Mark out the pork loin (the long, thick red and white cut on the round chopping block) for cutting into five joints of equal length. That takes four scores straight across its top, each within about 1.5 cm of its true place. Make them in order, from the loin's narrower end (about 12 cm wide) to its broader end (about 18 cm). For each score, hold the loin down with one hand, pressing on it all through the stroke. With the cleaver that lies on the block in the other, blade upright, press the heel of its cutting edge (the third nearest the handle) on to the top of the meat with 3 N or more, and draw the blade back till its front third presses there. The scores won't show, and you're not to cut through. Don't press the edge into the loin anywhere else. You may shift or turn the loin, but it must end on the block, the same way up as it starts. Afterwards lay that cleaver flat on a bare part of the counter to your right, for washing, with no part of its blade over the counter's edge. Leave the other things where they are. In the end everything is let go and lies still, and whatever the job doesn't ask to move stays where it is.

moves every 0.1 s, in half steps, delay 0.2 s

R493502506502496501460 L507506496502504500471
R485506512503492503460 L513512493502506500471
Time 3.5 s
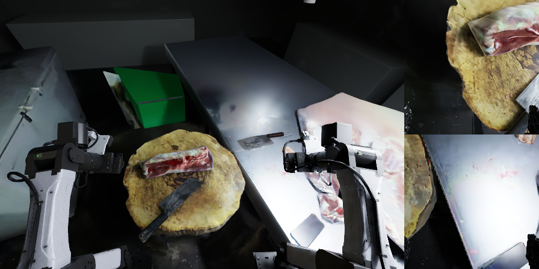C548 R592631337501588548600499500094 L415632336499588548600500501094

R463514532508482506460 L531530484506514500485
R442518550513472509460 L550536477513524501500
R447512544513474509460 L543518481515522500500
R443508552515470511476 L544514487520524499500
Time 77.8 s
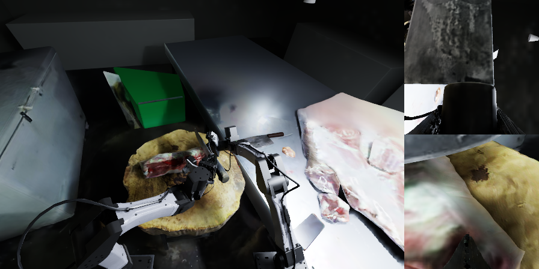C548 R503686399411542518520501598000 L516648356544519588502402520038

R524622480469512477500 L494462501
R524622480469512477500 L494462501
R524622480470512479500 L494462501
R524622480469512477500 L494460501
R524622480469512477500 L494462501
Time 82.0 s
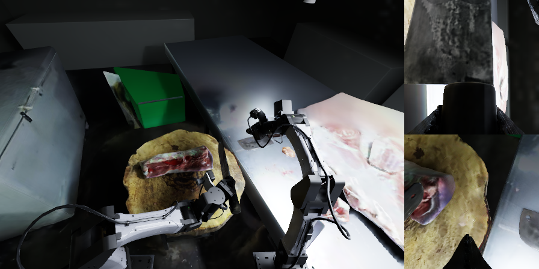C548 R559641389446569548574513566000 L533656331564532570538408508038

R576470441490530486500 L515548502501514529490
R574472436490530486500 L515548502499516529490
R574478427488530486500 L519544501502518531490
R582480417486534485500 L521540503502520531490
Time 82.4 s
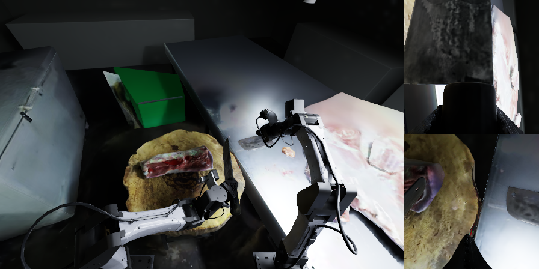C548 R568637383455574550582512556000 L535660330566538565547412503038

R572478428490530486500 L517534502503516526490
R570476426490530486500 L516538500501516527490
R571480422488532485500 L516542500501516529490
R582482415485536483500 L519544501502518531490
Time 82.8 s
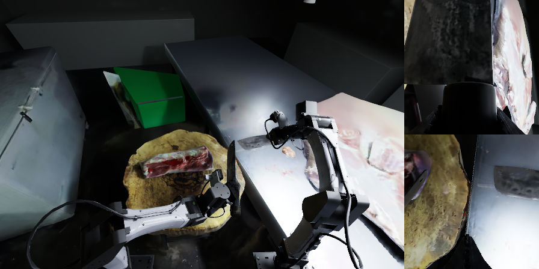C548 R578635375465578551589511545000 L538663330568543559555417497038

R568484425488530486500 L513542501501516527490
R567484423488530485500 L513542501501516527490
R570486418488532485500 L513542501499518529490
R578486410485536483500 L517544502500518531490
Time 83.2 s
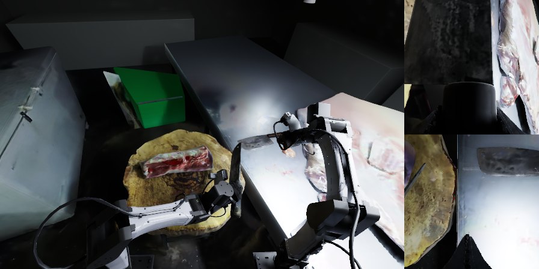C548 R587633367475582551594508533000 L541666329569549553562422491038

R567486421488530485500 L513540501501516527490
R561484423488528486500 L516546498502520531490
R559486425488528486500 L520552497503524536490
R548486438491522488500 L533554494506530540490
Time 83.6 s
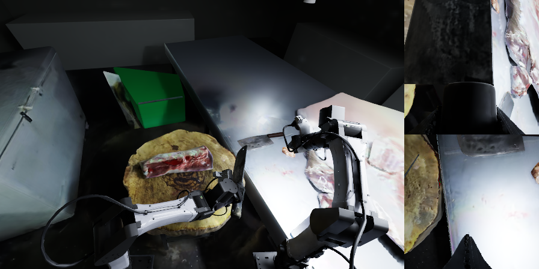C548 R596632359485586548598506521000 L544669328569555548568429483038

R531482451495516489500 L538556488510534541490
R515482463499510490500 L543558483515536542490
R511480470502508491500 L545558480519538541490
R511478470502508491500 L548560477521538540490
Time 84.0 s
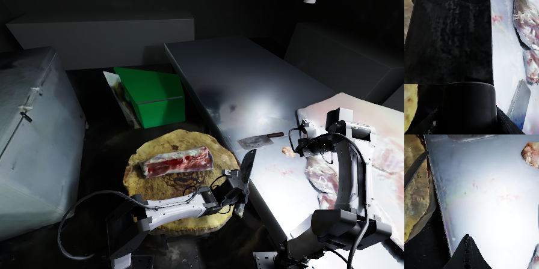C548 R600633354489589545599505514000 L550673329567562542574440469038

R512480472502508491500 L547560476522538540490
R512480472502508491500 L546558480522536540490
R510480473502508491500 L544558485525536541490
R510480473502508491500 L541556490525534541490
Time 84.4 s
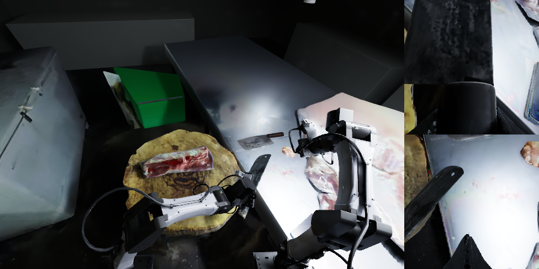C548 R600633354490589545599504514000 L559679327565566537574456448038

R510480473502508493500 L537556491525532543490
R512480472502508493500 L535556491527530543490
R510480473502508493500 L533558492527530543490
R510480473502508493500 L532558494529530540490
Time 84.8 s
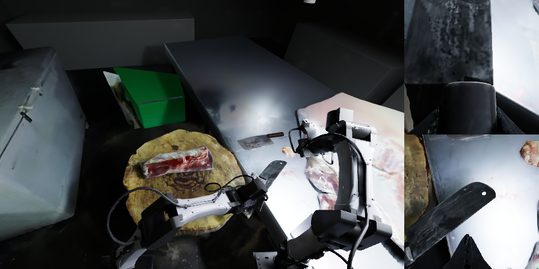C548 R601633354490589545599504514000 L569683326563569534567474430038

R510480473502508493500 L532556498531530540490
R510480473502508493500 L530556505530528536490
R510480473502508493500 L530554511531526531490
R510480473502508493500 L524556513525520527490
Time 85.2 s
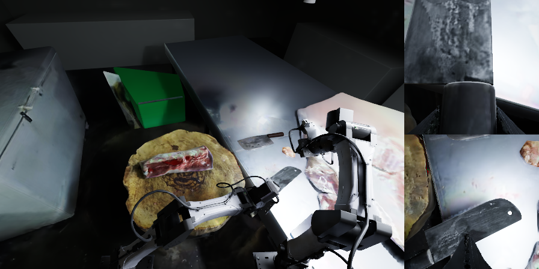C548 R601633354490589545599504514000 L579687326561571534555493416038

R509482477502506493500 L522556515522516523490
R509492485501504496500 L518560512515508519490
R507502494 L513560509508504516490
R506506499 L501552504503498514490
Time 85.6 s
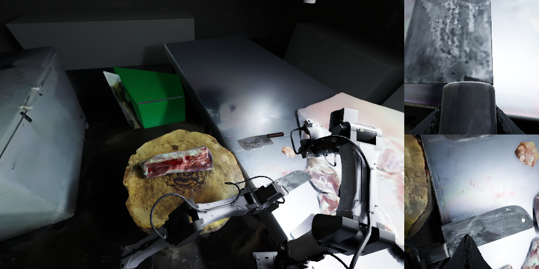C548 R601630351493588548599502512000 L585692329562570536544507410038

R504506499 L496548501501496512490
R504508501 L494542501501494510490
R504506501 L497536503500494506490
R504506501 L499534502499492504490
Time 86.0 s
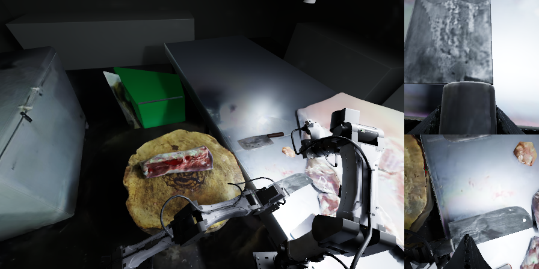C548 R601630351493588547599502512000 L587697329561571535541510409038

R504506501 L502532501499492502490
R504506501 L503530503500492502490
R504506501 L505528505500492500490
R504506501 L507526504501492498490
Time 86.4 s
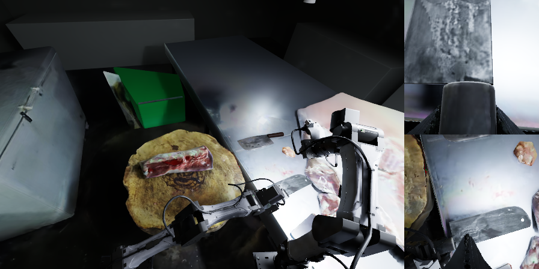C548 R601630351493588547599501512000 L587700329560572535541511409038

R502506501 L510520506501492498490
R502506501 L510514506501492496490
R500506502 L508512506501492496490
R500506502 L505510505501492498490
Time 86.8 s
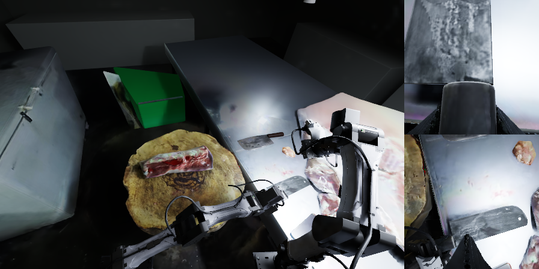C548 R601630351494588547599501511000 L588703330560572535541511409038

R500506502 L505510505501492498490
R500506502 L503510503501492498490
R500506502 L503510503500492498490
R500506502 L503512503500492498490
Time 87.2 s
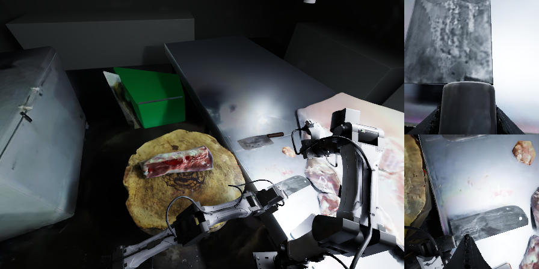C548 R601630351494588547599501511000 L588703330560571535541511409038

R500504502 L503512503500492500490
R500504502 L503512503500492500490
L501512504500492500490
L499512502500492500490
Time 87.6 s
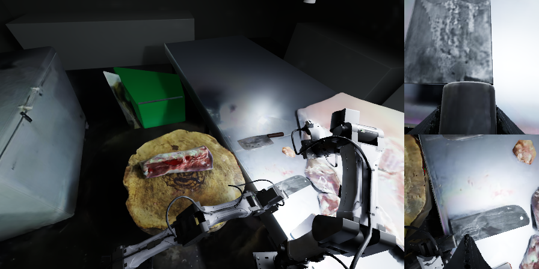C548 R601630351494588547599501511000 L588702330561571536541511409038

L499512502500492500490
L499514502500492500490
L496530501499492502490
L494544500498492507490
L492558500498492509490
L489570499496492509490
L489574499497492511490
L489568499496492509490
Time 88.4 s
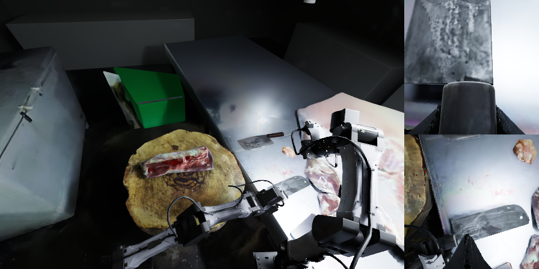C548 R601630351494588547599501511000 L588706330560572535541511409038

L489564499496492509490
L484574496497492511490
L480584495495492514490
L476592494494492518490
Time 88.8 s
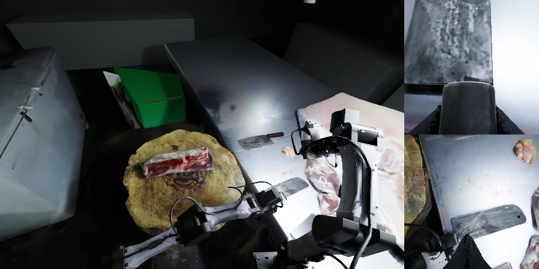C548 R601630351494588547599501511000 L589708330560572535541511409038

L473592492494492518490
L469598491493492520490
L466604490491492523490
L465610490492492525490
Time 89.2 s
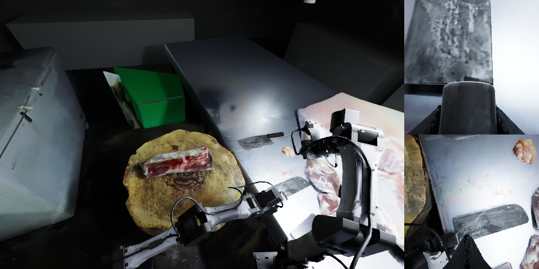C548 R601630351494588547599501511000 L590708330561570536541511409038

L462614489492492525490
L460620488490492527490
L457622486490492527490
L455622487491492529490
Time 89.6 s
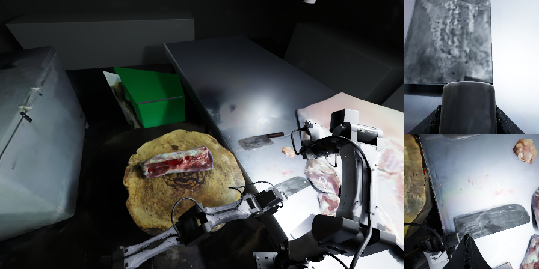C548 R601631351493588546599502511000 L590708331562570536541510409038

L455622485489492530490
L453622485489492530490
L453622485489492530490
L453622485489492530490
L453622485489492530490
L453622485489492530490
L453620485489492530490
L452618483489494532490
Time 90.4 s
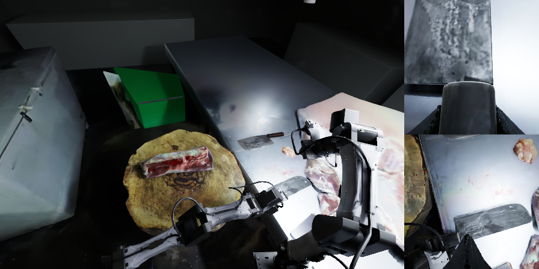C548 R601631351493588546599502511000 L591708331563568537542510410038

L450618484488496532490
L450618482488498532490
L450618482485498531490
L450618482485498531490
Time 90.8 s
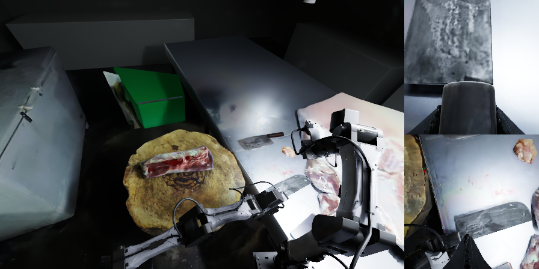C548 R601631351494588546599502511000 L591708331563567539543512411038

L452586481487498530490
L452552481487498530490
L462516487489498521490
L471478493491498515490
L469470493491500515490
L469462493491500515490
L470464495491500515490
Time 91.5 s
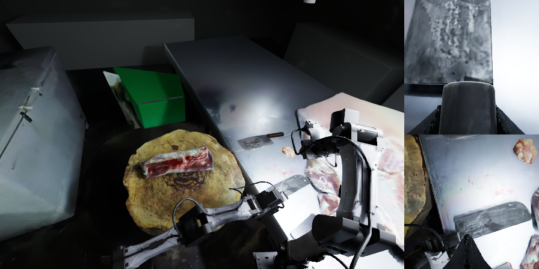C548 R601631351494588546599502511000 L590708331561569539544512411038

L469464493489502515490
L474468494491502513490
L482472494492502508490
L484478496493502506490
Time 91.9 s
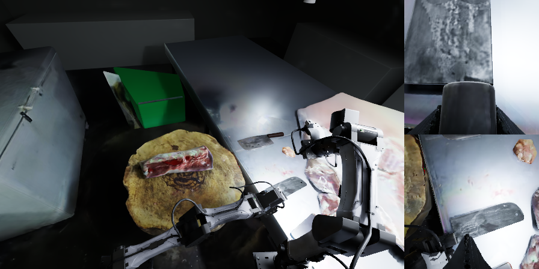C548 R601630351494588547599501511000 L587708330555575537543512410038

L484482496493502506490
L484484496493502506490
L485484498493502506490
L484484496493502506490
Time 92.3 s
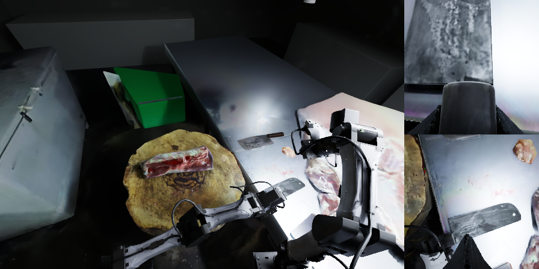C548 R601630351494588547599501511000 L586708330554576536543513410038

L486484495493502506490
L487484497493502506490
L487482497493502506490
L484484496493502506490
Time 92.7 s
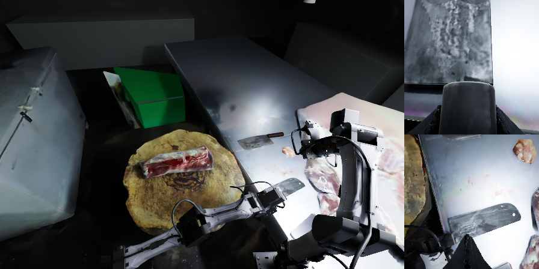C548 R601630351494588547599501511000 L586708330554576536543513410038

L484484496493502506490
L484484496493502506490
L484484496493502506490
L484484496493504506490
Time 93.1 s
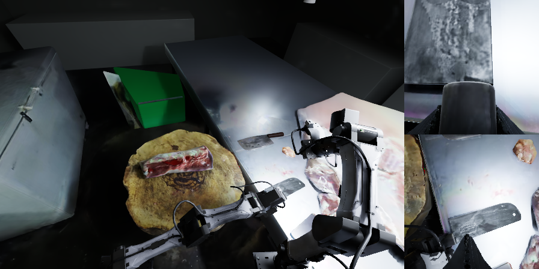C548 R601630351494588547599501511000 L587708330554576536543513410038

L484488496493502506528
L484492496493502506528
L483492496493502506525
L475506492490504511500
L468500489489504515500
L462492487488504518500
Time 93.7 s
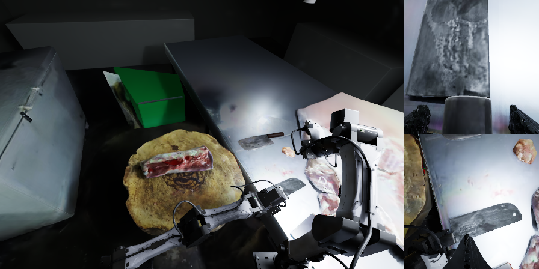C548 R601630351494588547599501511000 L589705331558572538543512411065

L457470484488504518500
L454446481488504518500
L447416476488504519500
L437396471488504519500
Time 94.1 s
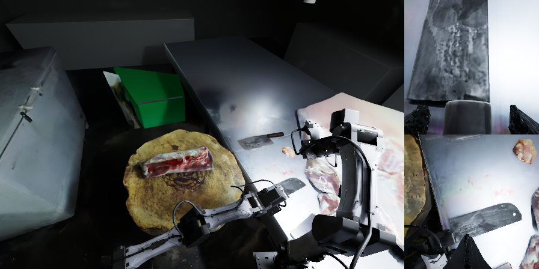C548 R601630351494588547599501511000 L589703331558572538543512411065

L427388465488504519500
L417394457487504522500
L416418455486502524500
L418446455484502527500
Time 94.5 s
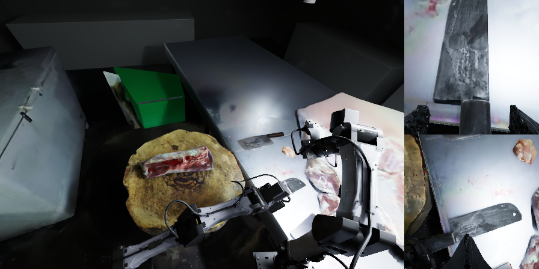C548 R601630351494588547599501511000 L587684330561569539544512411065

L423490458484502533500
L425514457482502535500
L432524461484502533500
L440516466485502529500
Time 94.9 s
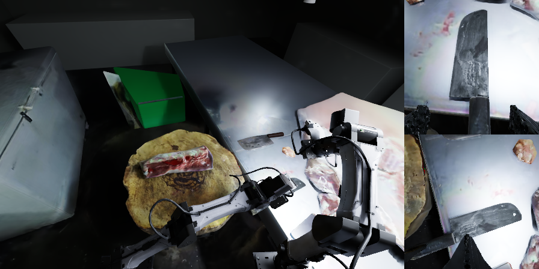C548 R601630351494588547599501511000 L583673328561569539544512411065

L443512469486502526500
L443512471486502524500
L446510473486502524500
L446512473486502524500
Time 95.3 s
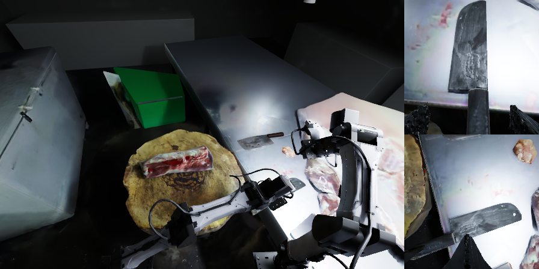C548 R601630351494588547599501511000 L583674328560570538543512411065

L447510472487502524500
L449510472487502522500
L448510474487502522500
L448510474487502522500
L452508473487502522500
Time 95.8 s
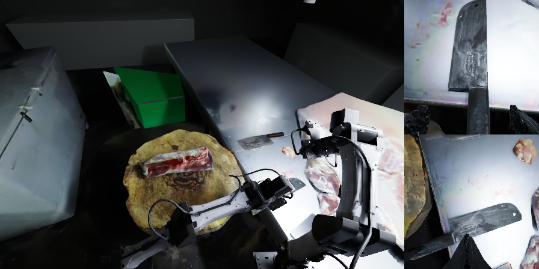C548 R601630351494588547599501511000 L582674327559571538543512411065

L452506475487502522500
L452506475487502522500
L452512475487502522500
L450526474486502524500
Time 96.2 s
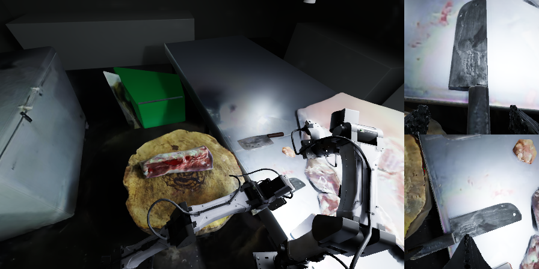C548 R601630351494588547599501511000 L582672327560570538543512411065

L450530474486502526500
L450530474486502526500
L450526474486502524500
L450526474486502524500
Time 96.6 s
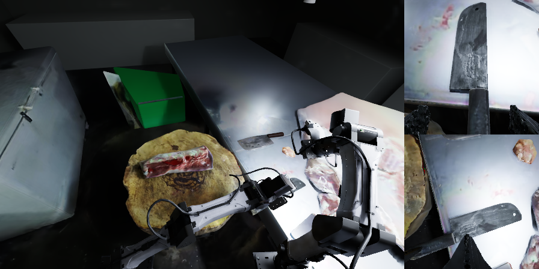C548 R602630351494588547599501511000 L582672327560570538543512411065

L450526474486502524500
L452524473486502524500
L452520473487502524500
L452520475487502522500
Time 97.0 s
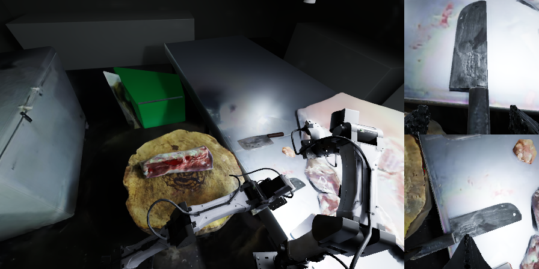C548 R602630351494588547599501511000 L582672327560571538543512411065

L454518474487502522500
L457516476487502522500
L459514477488502519500
L461512477488502519500
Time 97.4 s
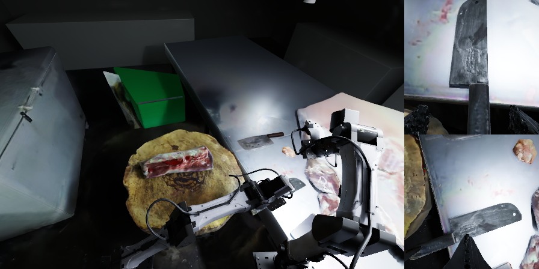C548 R602630351494588547599501511000 L581673327558572538543512411065

L461520477488502519500
L461520477488502519500
L461520477488502519500
L461520477488502519500
L461520477488502519500
L462518479488502519500
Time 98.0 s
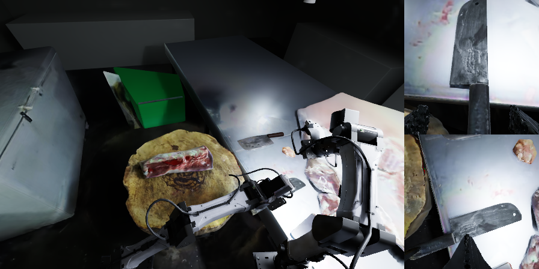C548 R602630351494588547599501511000 L581672327559572538543512411065

L466518480490500517500
L471518483491500515500
L476518486491500513500
L478518487493500512500
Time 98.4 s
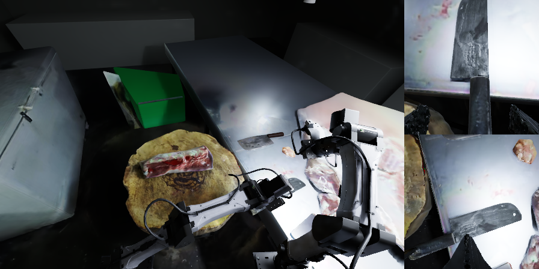C548 R602630351494588547599501511000 L578673326556574537543512410065

L480518487493500512500
L480518487493500512500
L480518487493500512500
L481516488492500510500
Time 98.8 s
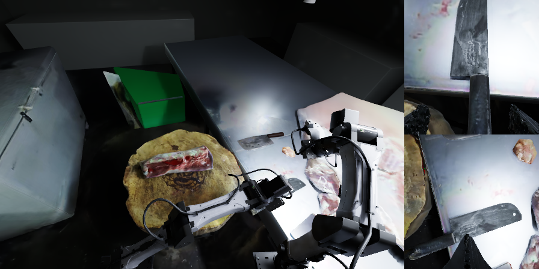C548 R602630351494588547599501511000 L578673326556574537543512410065

L481516490492500510500
L481516490492500510500
L481514490492502510500
L481514490492502510500
L481516490492500510500
L481514490494500510500
L481514490494500510500
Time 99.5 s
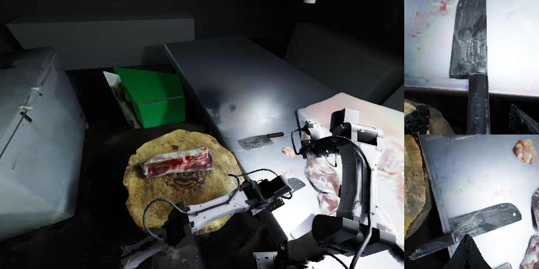C548 R602630351494588547599501511000 L578673325556575536543512410065

L481516490495500512500
L483514492494500510500
L483514492494500510500
L483512492494500510500
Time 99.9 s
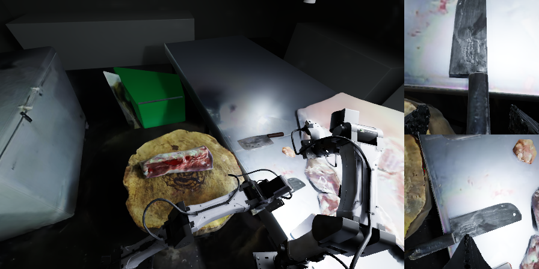C548 R602630351494588547599501511000 L578673325555575536542512410065

L483512492494500510500
L483512492494500510500
L483512492494500510500
L483512492494500510500
L486514493494500508500
L486518493494500510500
L488518493494500510500
L488518493494500508500
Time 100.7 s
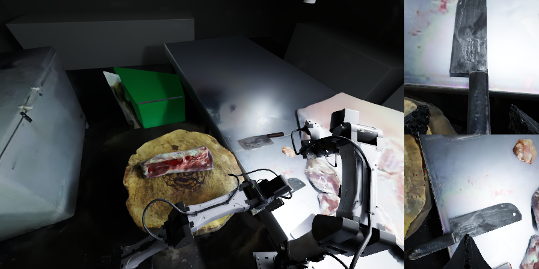C548 R602630351494588547599501511000 L577672325555575536543512410065

L488526493494500510500
L488536493495500512500
L488536493495500512500
L488536493495500512500
